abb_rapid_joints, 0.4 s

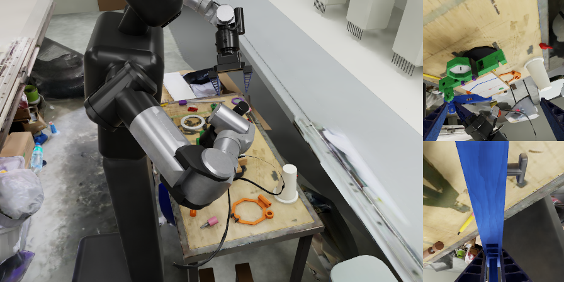R joints -49 -58 58 -124 -93 75 18, 140 -77 91, -39 33 -86, -65 -76 0, 16. L joints -74 96 -80 -108 140 52 10, 331 196 205, 3 -61 -79, 95 -23 21, 102. Camera 113 -981 905, 9 78 -62, 99 -12 0
T_ROB_R: MoveAbsJ [-48.7,-58.1,58.5,-123.7,-92.7,74.9,17.8], vmax, fine, tool0;
T_ROB_R: g_MoveTo 15.8;
T_ROB_L: MoveAbsJ [-74.5,95.7,-80.4,-107.6,140.0,52.3,9.9], vmax, fine, tool0;
T_ROB_L: g_MoveTo 101.9;

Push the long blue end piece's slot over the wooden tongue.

T_ROB_R: MoveAbsJ [-61.4,-52.6,57.7,-107.3,-103.0,92.4,-4.6], vmax, fine, tool0;
T_ROB_R: g_MoveTo 0.0;
T_ROB_L: MoveAbsJ [-84.1,90.2,-87.8,-124.7,113.1,41.0,-34.5], vmax, fine, tool0;
T_ROB_L: g_MoveTo 103.4;
